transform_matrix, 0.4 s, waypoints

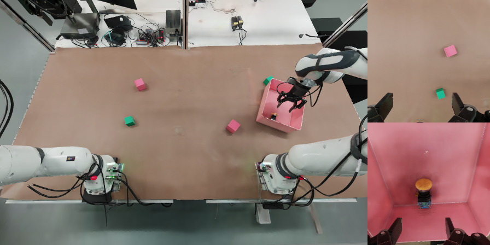R 335 -607 124, -44 18 -88, -42 -91 2, 66. L 503 491 555, 6 2 -100, 7 -100 -1, 85. Camera -52 20 935, 35 1 -94, 0 -100 -1
right matrix: 0.797 -0.416 -0.437 0.335 -0.375 -0.909 0.182 -0.607 -0.473 0.019 -0.881 0.124; gripper: 0.066
left matrix: 0.996 0.067 0.055 0.503 0.066 -0.998 0.017 0.491 0.056 -0.013 -0.998 0.555; gripper: 0.085

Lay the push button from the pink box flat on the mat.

right matrix: 0.796 -0.431 -0.425 0.288 -0.379 -0.902 0.204 -0.583 -0.472 -0.001 -0.882 0.028; gripper: 0.067
